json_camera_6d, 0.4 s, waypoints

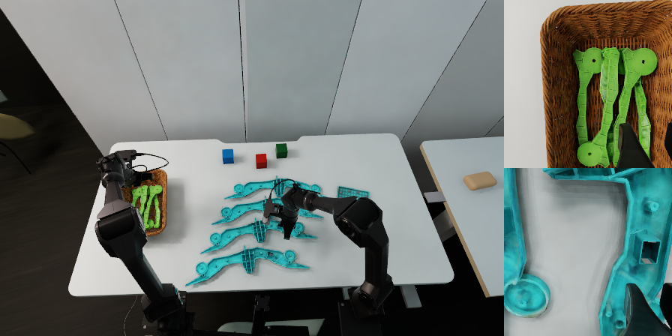R 136 220 1110, 2 55 83, 18 -82 54, 21. L -438 59 1068, -7 34 94, 99 -8 10, 26. Camera 1095, -2 -56 -83
{"right": {"position": [0.136, 0.220, 1.110], "rotation": [-0.984, -0.138, 0.114, 0.178, -0.823, 0.540], "gripper": 0.021}, "left": {"position": [-0.438, 0.059, 1.068], "rotation": [-0.111, -0.938, 0.328, 0.991, -0.081, 0.103], "gripper": 0.026}}

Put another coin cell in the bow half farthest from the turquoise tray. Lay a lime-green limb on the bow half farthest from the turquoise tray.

{"right": {"position": [0.279, 0.138, 1.165], "rotation": [-0.984, -0.137, 0.115, 0.177, -0.820, 0.544], "gripper": 0.022}, "left": {"position": [-0.455, 0.070, 1.143], "rotation": [-0.080, -0.902, 0.424, 0.992, -0.029, 0.125], "gripper": 0.026}}
